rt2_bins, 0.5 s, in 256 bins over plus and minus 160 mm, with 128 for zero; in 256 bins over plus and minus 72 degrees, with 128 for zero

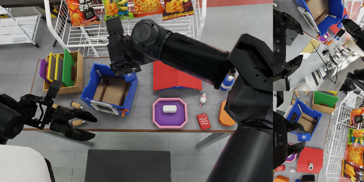R 487 -81 163, 25 5 -97, 21 -98 1, 41. L 272 31 143, -19 -85 -49, -73 -22 65, 93. Camera 135 -192 839, 37 11 -92, 0 -99 -12

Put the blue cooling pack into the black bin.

0 146 34 118 130 122 123 255 169 131 154 156 97 89 0
